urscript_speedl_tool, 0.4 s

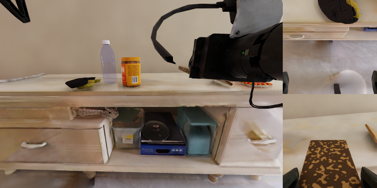R 155 12 248, 8 12 99, 99 6 -8, 74. L -266 -83 223, -1 88 47, 100 2 -2, 98. Camera 105, -1 32 95, 100 2 0

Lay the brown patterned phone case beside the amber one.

speedl(in_tool([0.002, 0.065, 0.122, -0.03, 0.04, -0.01]), a=5) # right
rq_move(113) # right
speedl(in_tool([0.000, 0.000, 0.000, 0.00, 0.00, 0.00]), a=5) # left
rq_move(0) # left
